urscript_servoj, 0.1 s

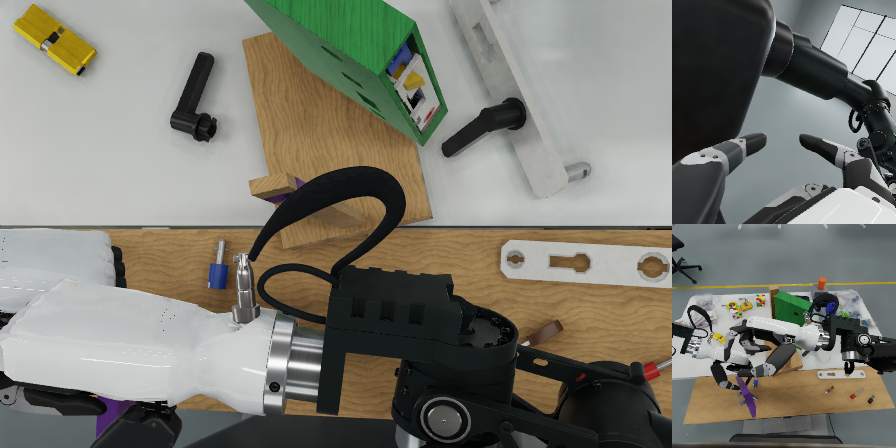R joints 56 -21 29 106 -43 15 11, 191 99 462, -77 63 -3, 58 72 38, 26, tips -3 112 204, -4 159 210, -13 120 143, -34 125 144, -52 130 146. L joints -54 59 -18 -100 82 -37 -30, 220 139 239, -71 -38 -60, 55 -83 -12, 18, tips 11 116 205, 12 155 209, 20 119 144, 41 125 145, 59 131 146. Camera 317 -162 859, 6 22 -97, 12 -97 -21
servoj([0.9795, -0.3680, 0.5029, 1.8529, -0.7526, 0.2564, 0.1926]) # right
rq_move(191) # right
set_thumb([-0.003, 0.112, 0.204]) # right
set_index([-0.004, 0.159, 0.210]) # right
set_middle([-0.013, 0.120, 0.143]) # right
set_ring([-0.034, 0.125, 0.144]) # right
set_little([-0.052, 0.130, 0.146]) # right
servoj([-0.9438, 1.0309, -0.3137, -1.7461, 1.4327, -0.6514, -0.5183]) # left
rq_move(211) # left
set_thumb([0.011, 0.116, 0.205]) # left
set_index([0.012, 0.155, 0.209]) # left
set_middle([0.020, 0.119, 0.144]) # left
set_ring([0.041, 0.125, 0.145]) # left
set_little([0.059, 0.131, 0.146]) # left

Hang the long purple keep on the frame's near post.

servoj([0.8585, -0.3935, 0.5378, 1.8691, -0.5464, 0.2333, 0.1361]) # right
rq_move(199) # right
rq_move(255) # left
